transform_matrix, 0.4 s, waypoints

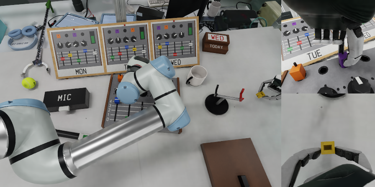R 442 -683 58, -4 50 -87, 100 9 0, 24, tips 26 108 204, 29 146 205, 11 102 144, -14 105 142, -31 108 141. L 609 -76 64, 0 1 -100, 98 -19 0, 25, tips -29 99 211, -31 139 211, -14 98 148, 10 103 143, 26 109 141. Camera 157 -4 779, 46 -5 -89, -12 -99 0
right matrix: -0.084 0.996 -0.043 0.442 0.862 0.094 0.499 -0.683 0.500 0.005 -0.866 0.058; gripper: 0.024; thumb: 0.026 0.108 0.204; index: 0.029 0.146 0.205; middle: 0.011 0.102 0.144; ring: -0.014 0.105 0.142; little: -0.031 0.108 0.141
left matrix: 0.193 0.981 0.000 0.609 0.981 -0.193 0.006 -0.076 0.006 -0.001 -1.000 0.064; gripper: 0.025; thumb: -0.029 0.099 0.211; index: -0.031 0.139 0.211; middle: -0.014 0.098 0.148; ring: 0.010 0.103 0.143; little: 0.026 0.109 0.141

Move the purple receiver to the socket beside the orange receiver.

right matrix: -0.084 0.996 -0.043 0.442 0.861 0.094 0.500 -0.682 0.501 0.005 -0.865 0.058; gripper: 0.012; thumb: 0.026 0.107 0.204
left matrix: 0.192 0.981 0.001 0.609 0.981 -0.192 0.006 -0.076 0.006 -0.001 -1.000 0.075; gripper: 0.012
